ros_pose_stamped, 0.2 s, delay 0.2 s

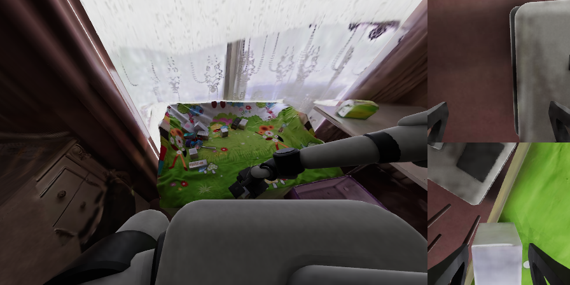R 268 -76 28, -9 15 -98, 84 55 1, 52. L 90 291 -298, 21 -1 -98, -6 -100 0, 89. Base. Camera 63 59 535, 69 0 -72, 0 -100 0
right_pose: {position: {x: 0.2678, y: -0.0757, z: 0.0279}, orientation: {x: -0.474, y: -0.876, z: -0.046, w: 0.077}}
right_gripper: {position: 0.0525}
left_pose: {position: {x: 0.0897, y: 0.2911, z: -0.2979}, orientation: {x: 0.994, y: -0.029, z: 0.105, w: 0.001}}
left_gripper: {position: 0.0895}
base: {forward: 0.0000, left: 0.0000, turn_left: 0.000}

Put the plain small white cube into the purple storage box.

right_pose: {position: {x: 0.2665, y: -0.0759, z: 0.0273}, orientation: {x: -0.473, y: -0.876, z: -0.044, w: 0.078}}
right_gripper: {position: 0.0436}
left_gripper: {position: 0.0893}
